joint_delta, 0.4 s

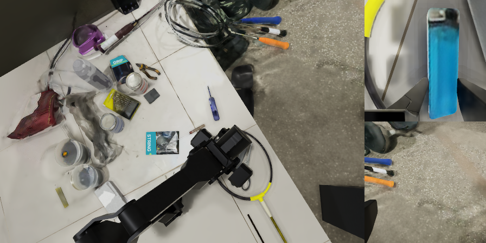R joints -1 69 74 -45 0 0, 345 -315 297, 77 -1 -64, -1 -100 1, 86. L joints -48 73 30 -32 -2 -6, 157 147 25, 20 -17 -96, -66 -75 -1, 16. Camera 91 144 764, 22 18 -96, 4 -98 -18

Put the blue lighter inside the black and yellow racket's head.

L501512490520501501484
